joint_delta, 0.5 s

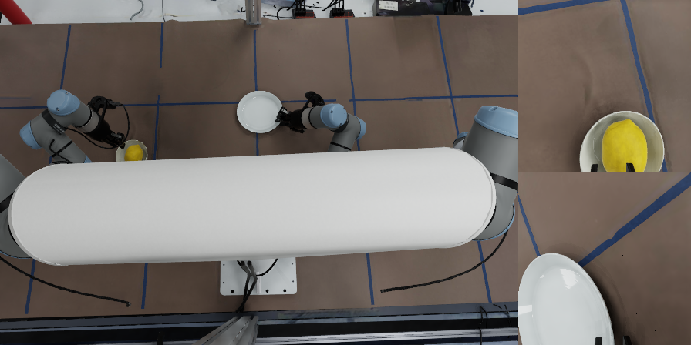R joints 32 -64 81 -28 102 109, 499 -104 21, 32 53 -79, -41 -67 -61, 23. L joints -53 -83 -108 -121 -134 -38, 393 488 112, -6 -19 -98, -27 -94 19, 30. Camera -150 -18 1437, 30 0 -95, -4 -100 -1

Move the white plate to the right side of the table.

R499507489500498498477 L500500500500500500499
